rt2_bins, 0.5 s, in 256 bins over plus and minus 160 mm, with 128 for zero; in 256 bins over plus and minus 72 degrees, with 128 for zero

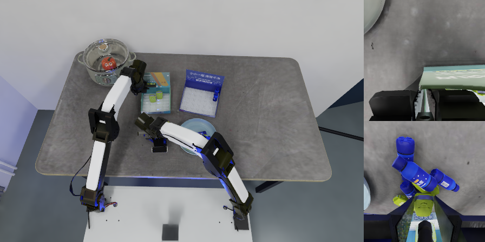R 322 72 53, 37 6 -93, -8 100 3, 31. L 561 172 59, 34 0 -94, 3 -100 1, 2. Camera -106 -33 981, 47 -1 -88, 2 -100 2

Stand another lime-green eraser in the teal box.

0 149 121 151 173 132 57 203 128 128 128 128 128 128 254
